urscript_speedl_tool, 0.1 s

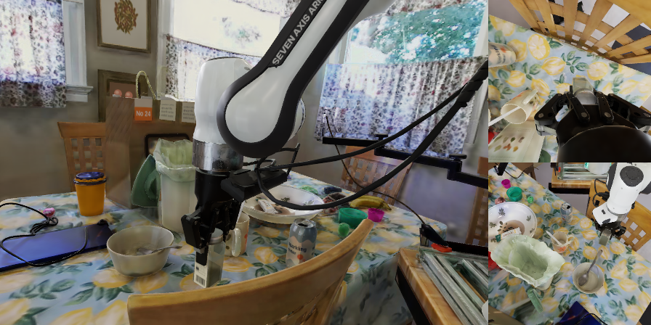R -38 290 488, -1 100 1, -57 0 -82, 45. Camera 408, 2 22 97, 100 -8 0

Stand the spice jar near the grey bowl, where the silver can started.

speedl(in_tool([-0.038, 0.114, 0.012, -0.01, -0.01, 0.14]), a=5)
rq_move(244)
